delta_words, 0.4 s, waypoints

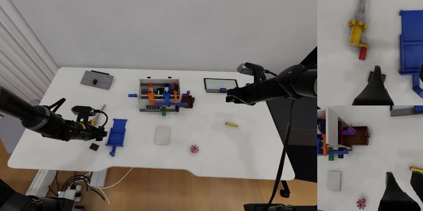R 280 479 339, -24 89 39, 97 26 1, 29. L -259 603 254, 5 94 33, 99 -2 -10, 58. Camera 684, 0 84 54, 100 0 0

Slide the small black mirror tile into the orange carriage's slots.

R tipaway 0 close 1 L left 36 down 28 near 48 tipaway 1 cw 16 tipleft 1 close 1
